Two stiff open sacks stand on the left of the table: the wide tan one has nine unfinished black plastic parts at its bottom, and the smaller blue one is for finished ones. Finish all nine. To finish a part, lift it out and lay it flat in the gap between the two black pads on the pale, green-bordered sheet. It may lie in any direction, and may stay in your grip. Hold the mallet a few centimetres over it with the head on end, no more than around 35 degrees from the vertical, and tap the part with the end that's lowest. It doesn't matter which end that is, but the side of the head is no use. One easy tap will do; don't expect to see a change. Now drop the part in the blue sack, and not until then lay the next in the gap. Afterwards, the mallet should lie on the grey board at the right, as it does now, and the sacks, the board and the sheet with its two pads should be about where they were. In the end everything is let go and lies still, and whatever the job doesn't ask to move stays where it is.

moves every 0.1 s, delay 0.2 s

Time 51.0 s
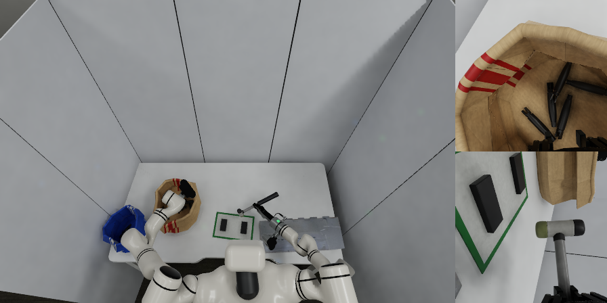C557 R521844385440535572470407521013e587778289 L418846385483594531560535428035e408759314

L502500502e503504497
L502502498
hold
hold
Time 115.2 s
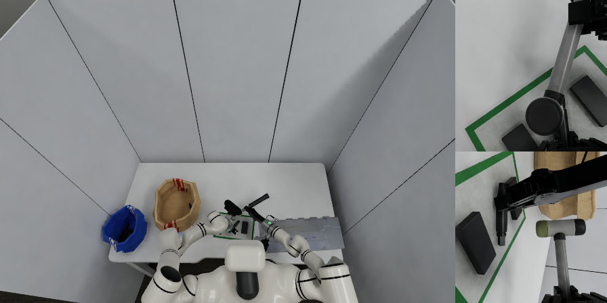C557 R509845382437536569470407522013e583779291 L492867362518596521575500434015e435771316

R514498505501502500490 L493469500
R524496508502503500490 L484451500
R529495509502504500490 L474441498
R522499507 L464439499
R509502502 L461441499
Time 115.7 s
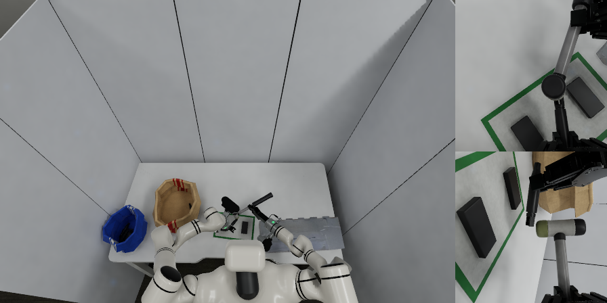C557 R515843384439535571472407521013e585778290 L488852361518596520576499434015e427767318

L455446497501499501500
L450450495501498501500
L441462493500496502500
L434472493499494504500
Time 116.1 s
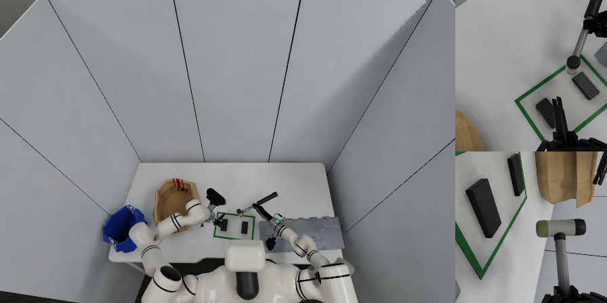C557 R520844385441535573471407522013e587778289 L469826360518596521577500436015e409756317

L429484492499492505500
L430491491499492504500
L429497490499492504500
L429499491499491504500e479491462
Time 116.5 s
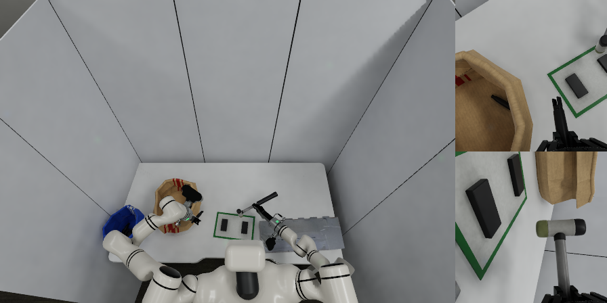C557 R520844385441535573471407522013e587778289 L446818359512597521581503442015e395748309

L428501490499490504500e484493464
L430502488498490504500
L430501489498490504500
L430500491499490504500
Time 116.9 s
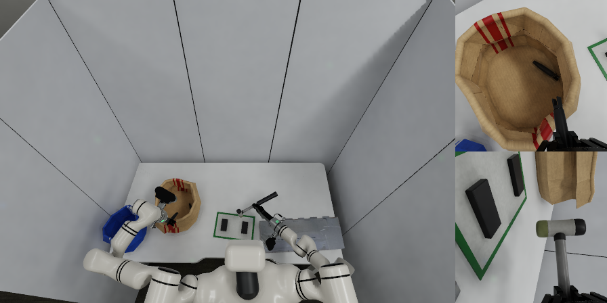C557 R520844385441535573471407522013e587778289 L413818356503598520588507453015e386742294

L430500491499490504500
L431499491499491504500
L432500492499491504500
L432502492500491504500
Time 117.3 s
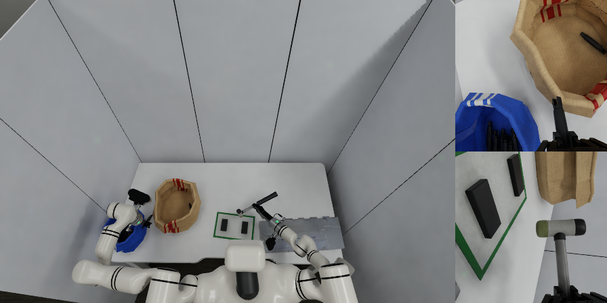C557 R520844385441535573471407522013e587778289 L387818354495598519592511463015e382738287

L446517495500493502500e503510503
L459531497500495501500e506519509
L485524501500498499521
L499508503501500500521
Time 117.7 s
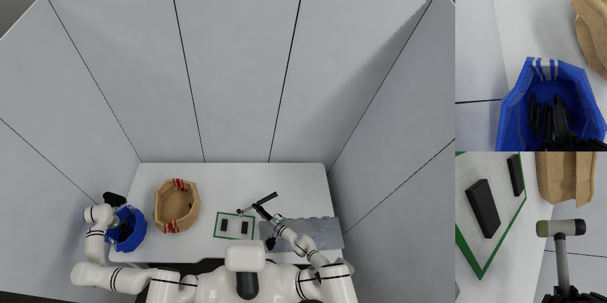C557 R520844385441535573471407522013e587778289 L361822351488598517595516473015e382738286

L503500505502501500514
L502500502
L501500502
L502500503
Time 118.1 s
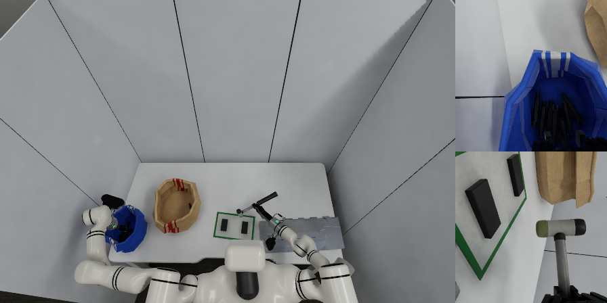C557 R520844385441535573471407522013e587778289 L358826351488598517595516474035e383741288

L502500503
L502500502
L501499502
L501499503
L501500502
L501500502
L501499503
L501500503
L501500502
L502499503
L502499503
L502499503
L501500502
L501500502
L501500502
L501500502
L501500502
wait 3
L511489507
L521479514
L537477525501498498500
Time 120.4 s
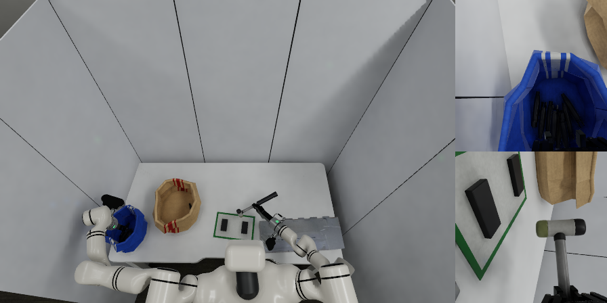C557 R520844385441535573471407522013e587778289 L360825352489598517596516475035e383741289

L549481531502494496500
L558495534503491493511
L560508534504489491511
L562514532504488490513
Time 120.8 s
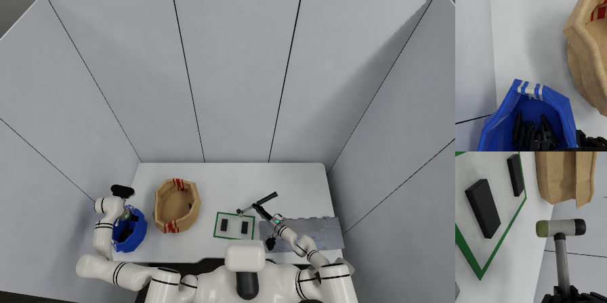C557 R520844385441535573471407522013e587778289 L376818362492598519598512484037e385740294

L562514533505487490508
L562516534505488490510
L561519533505489491507
L554532528504491492508e530532518
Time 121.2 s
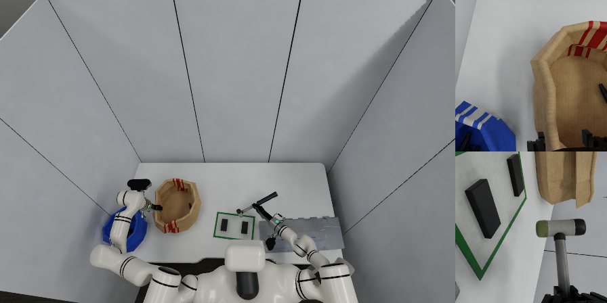C557 R520844385441535573471407522013e587778289 L401823374501597524600498505053e391748302

L547545524502493494505e534533514
L536559514500495496500
L527564510
L513540503
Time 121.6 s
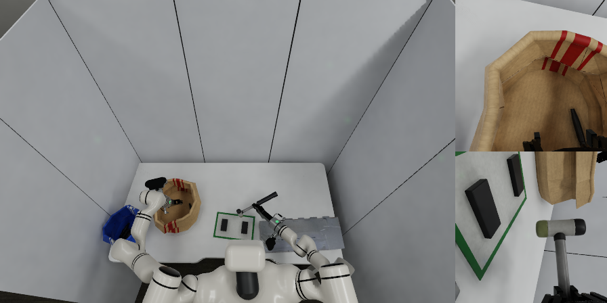C557 R520844385441535573471407522013e587778289 L420838385506595529598488518061e403759308

L507511500
L501499502
hold
hold
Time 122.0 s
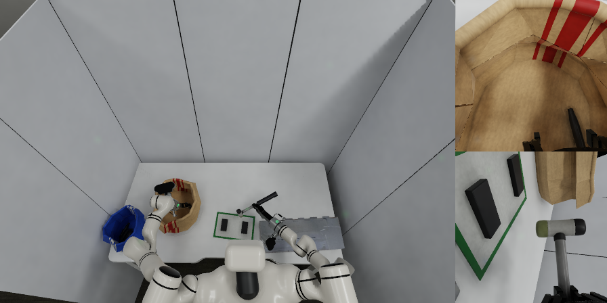C557 R520844385441535573471407522013e587778289 L426851386508595529597487518061e410764310

L505510506
L510520512501499499500
L512525511
L509526509
L505519507
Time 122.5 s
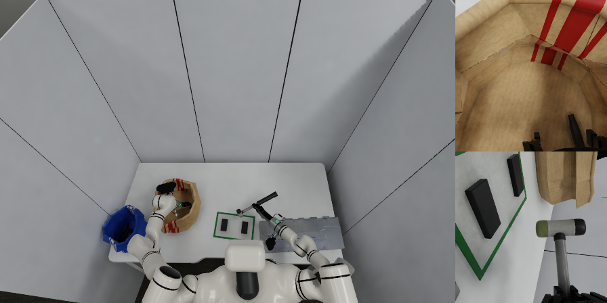C557 R520844385441535573471407522013e587778289 L427856389508595530597486519061e414765313

L504512504
L496505501499500503500
L489501497498500506500
L483499496498500508500
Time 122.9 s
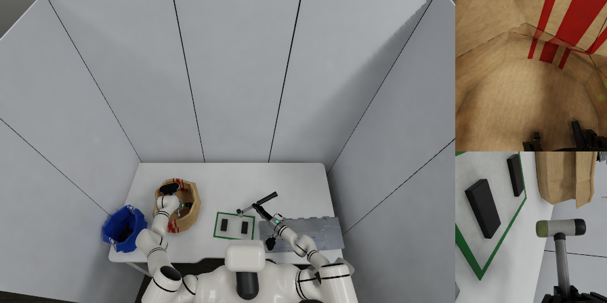C557 R520844385441535573471407522013e587778289 L428863391507595530597487519061e420765317

L479498495498500508500
L481489496499501506500
L485480496499502505500
L491481497500515506496
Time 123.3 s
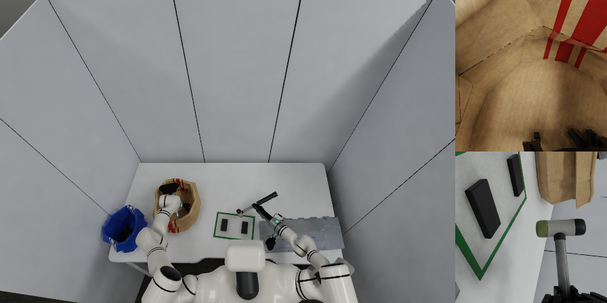C557 R520844385441535573471407522013e587778289 L422862390498596528598497519061e419764317

L496486497500528507500
L498491496500530507492
L498494497501530507494
L498496497501530506492
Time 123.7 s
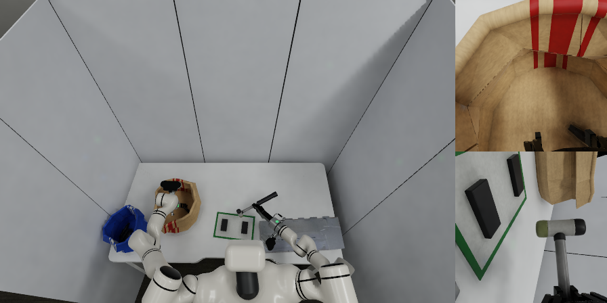C557 R520844385441535573471407522013e587778289 L420855389498595530598507484056e412762315

L498496497501530506494
L499496498501530507492
L500496498501530506495
L501497498501530506494
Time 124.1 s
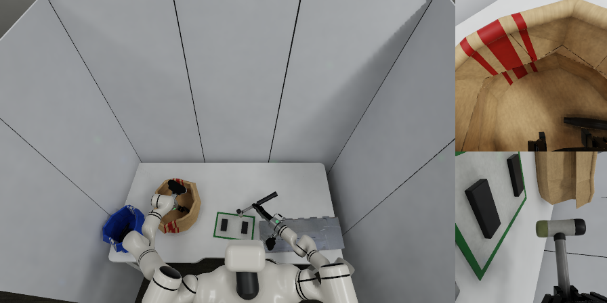C557 R520844385441535573471407522013e587778289 L421854388503595531578517440047e408760313

L499498497500529507500
L500499496500530507495
L502497497501530506500
L503498496501530506500
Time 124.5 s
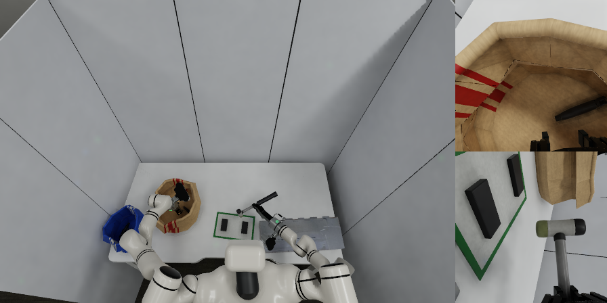C557 R520844385441535573471407521013e587778289 L422853387508595530546524414041e407758314

L503499496500530507500
L504500496500530507500
L505500497501530506500e504500504
L502501497500516503500e503502501
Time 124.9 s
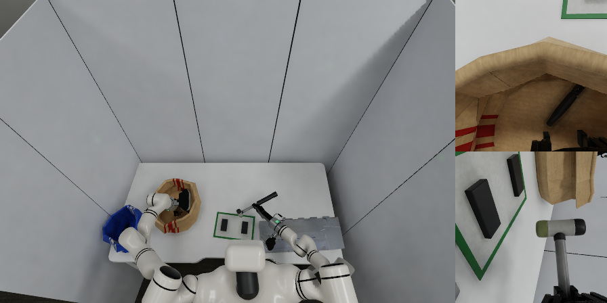C557 R520844385441535573471407521013e587778289 L424852386512596527492528404038e406757315

L501502497
hold
hold
hold
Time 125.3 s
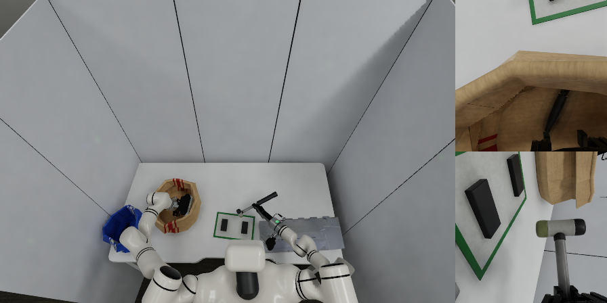C557 R520844385441535573471407521013e587778289 L424853385514596525478528407038e407757316

L508507502500499500500
L515515504500497500500
L517521506
L512523506
L508519505
L506514504
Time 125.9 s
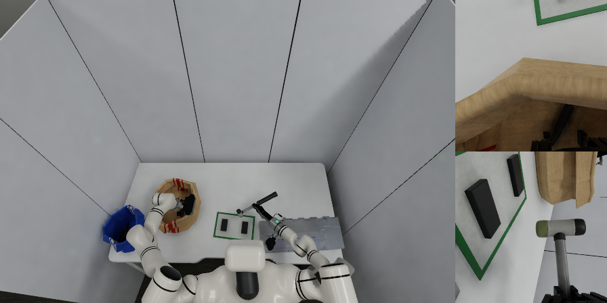C557 R520844385441535573471407521013e587778289 L428859387512596526480528406038e413759318

L504509503500499500485
L503506502500499500485
L502504502500499500487
L500502501500499500494
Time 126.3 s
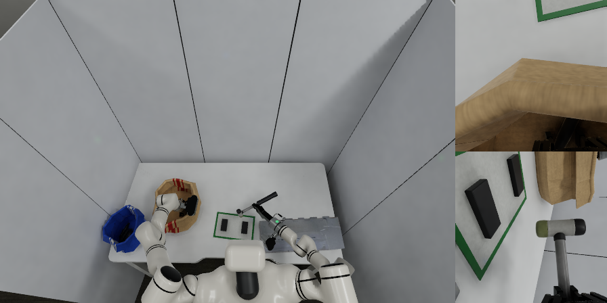C557 R520844385441535573471407521013e587778289 L430864388512596525480528406029e419760321

L501501500500500500489
L501501500500500499490
L501501500500500499492
hold
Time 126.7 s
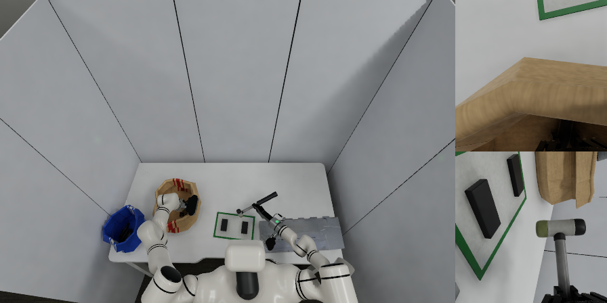C557 R520844385441535573471407521013e587778290 L430865388512596525481527406017e420760322

hold
hold
L490492499500500500507
L480484497
L472465495498493500500
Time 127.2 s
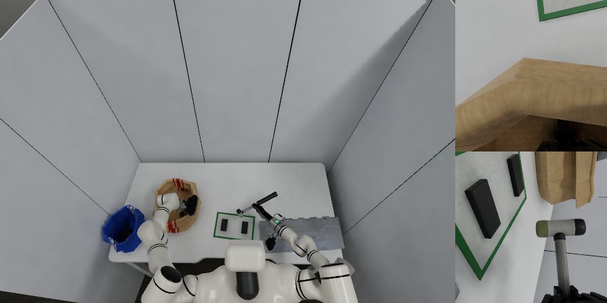C557 R520844385441535573471407521013e587778290 L430864388513596525480528406015e418759321

L472450494497488500500
L476447489495481500500
L479452479493472499500
L485460476492471499500
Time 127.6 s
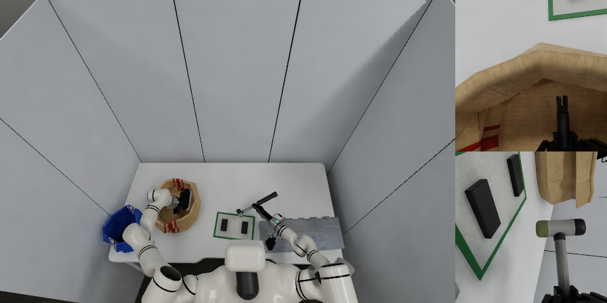C557 R520844385441535573471407521013e587778290 L423849386511597523495524403015e408755318

L486468475492472499500
L489470474492471498500
L491471473491471498500
L491470473491471498500
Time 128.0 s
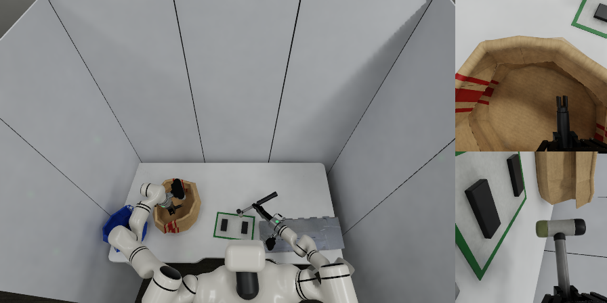C557 R520844385441535573471407521013e587778290 L417832376505599514545510411015e399747315

L492470474492470498500
L493482484495484499500e495497495
L496495494e500502498
L499502497
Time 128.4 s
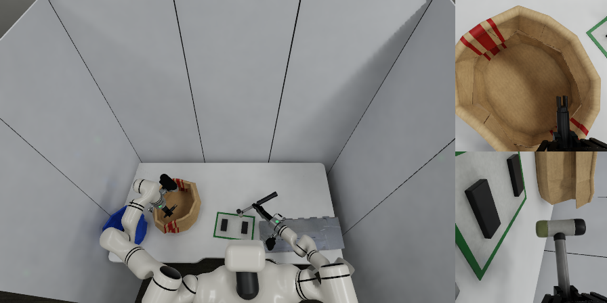C557 R520844385441535573471407521013e587778290 L415822368505600506574501433015e396743313

L499501498
L499501498
L499501498
L499501498
L499501498
L499501498
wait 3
L516500500
L532500500
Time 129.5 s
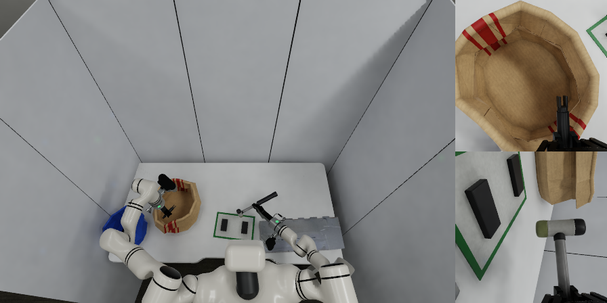C557 R520844385441535573471407521013e587778290 L414821367504600505575500433015e396744313

L553499501
L563499501
L569501501
L569503501
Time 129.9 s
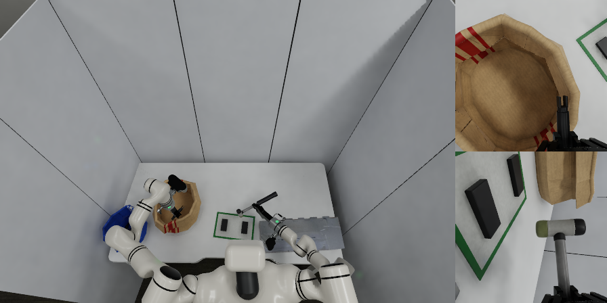C557 R520844385441535573471407521013e587778290 L428822365504600504576500435015e401746317

L569509501
L568514501
L565523500
L562530500
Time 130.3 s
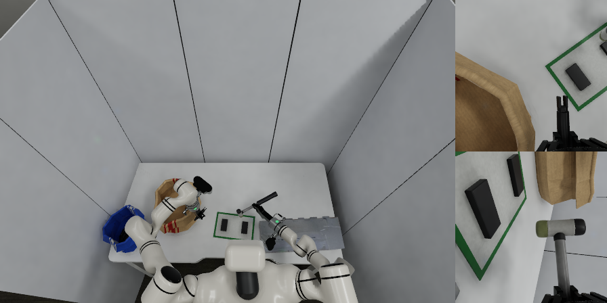C557 R520844385441535573471407521013e587778290 L458826364503600505575501434015e417752325

L555539499e546522502
L550545499e546521498
L546550497
L545550498
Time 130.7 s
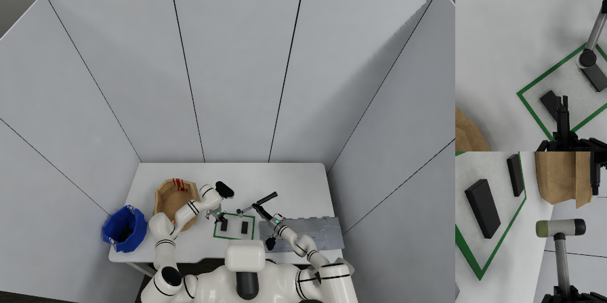C557 R520844385441535573471407521013e587778290 L477839364504600505575501434015e433758327

L533546498
L521541497
L509528499
L505517499
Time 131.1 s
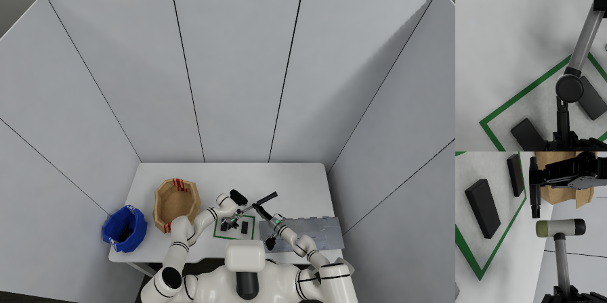C557 R520844385441535573471407521013e587778290 L492859363504600505575500433015e449763325

R492502497499498500490 L503511500
R483504495499497500490e495500507 L502509500e505497502
R478504495499497500490 L499505500e497497503
R477504496498498501490 L496501500
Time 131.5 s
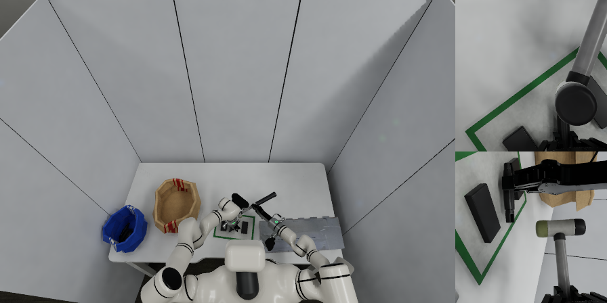C557 R517844384439536571470407521013e587778290 L493866362504600505574500433015e455763324

R486502497 L496500500
R495501499 L497500500
L497500501
L498500501
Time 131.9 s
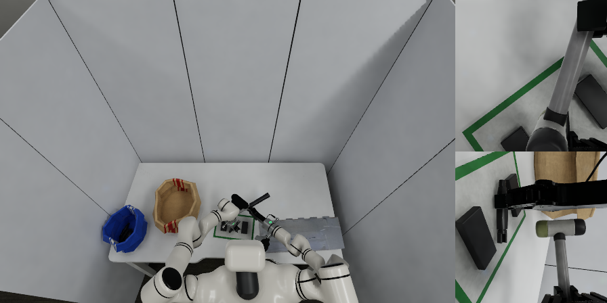C557 R510845383437536569471407522013e584778292 L493867362505600505574500433015e454763324

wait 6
R506521493496501495490
R513542486493502490490
R502509494498500498490
R486466506505498509490
R489470507505498507490
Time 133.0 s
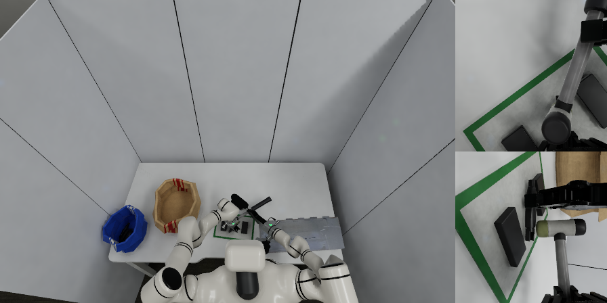C557 R513853381441544568465410527013e582779292 L492867362505600505575500433015e454762324

R499491503
R503501500
hold
hold
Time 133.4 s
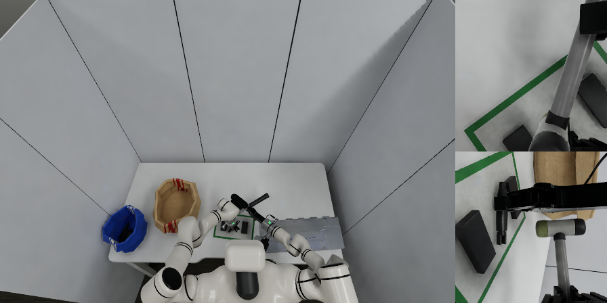C557 R509845383437536569471407523013e584778292 L492867362504600505575500433015e454762324

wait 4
R515499501499501500490 L498486500
R529497503498501500490 L495472499
R547500498488506497490 L483456500
R555502489478511495490 L473447499
R551504483474512494490 L465444499
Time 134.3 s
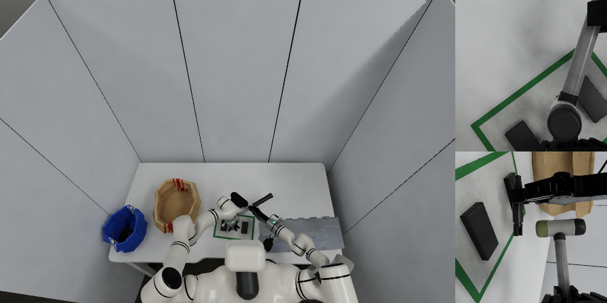C557 R516844382438540568472408528013e590776292 L491859362505600505574499433015e447761326

R546509480472513493490 L463445498
R538505481472512493490 L459448497
R535504481472512493490e520451551 L456451496501499501500
R536503484472512493490e510444558 L448459494502499502500
